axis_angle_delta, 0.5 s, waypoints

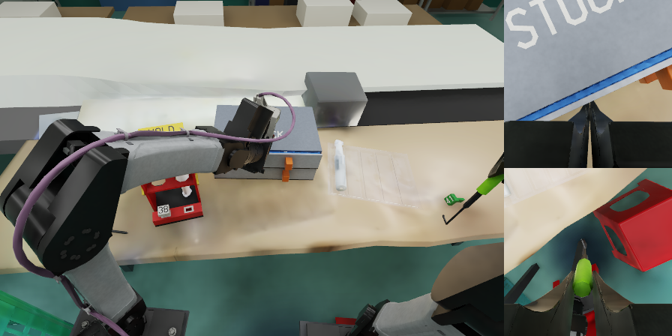R 222 -393 312, 44 -21 -87, -45 -89 -1, 17. L 385 0 103, 69 -27 -67, -36 -93 0, 0. Camera -69 -6 628, 64 3 -77, 7 -100 2

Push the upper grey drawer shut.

right position: 0.0 0.0 0.0; rotation: -0.28 0.53 -0.80 0.3; gripper: 0.0
left position: 1.0 0.0 1.1; rotation: -0.43 -0.87 0.25 1.9
